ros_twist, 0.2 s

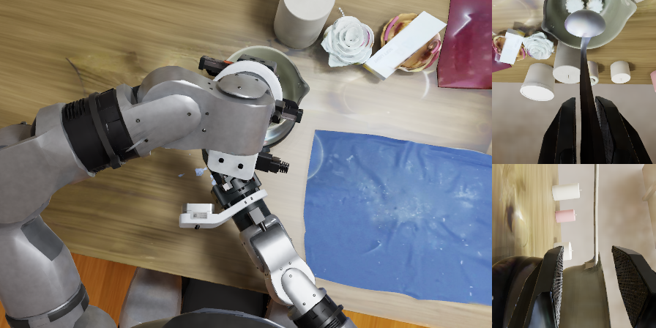R 271 75 108, 74 67 -3, 11 -7 99, 35. L 325 26 265, 49 -9 -86, 6 100 -7, 13. Camera 141 33 870, 14 -2 -99, 21 -98 5

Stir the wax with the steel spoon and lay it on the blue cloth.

right_twist: {linear: {x: 0.012, y: 0.018, z: 0.000}, angular: {x: 0.02, y: -0.03, z: 0.01}}
right_gripper: {position: 0.035}
left_twist: {linear: {x: 0.009, y: -0.007, z: 0.002}, angular: {x: 0.05, y: -0.05, z: -0.07}}
left_gripper: {position: 0.000}
